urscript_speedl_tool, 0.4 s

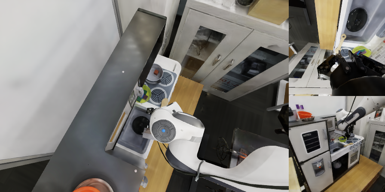R 84 734 148, 9 93 36, -97 -1 25, 36. Camera 841, 0 95 30, 100 0 0

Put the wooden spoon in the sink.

speedl(in_tool([0.007, -0.006, 0.047, 0.10, 0.04, 0.24]), a=5)
rq_move(150)
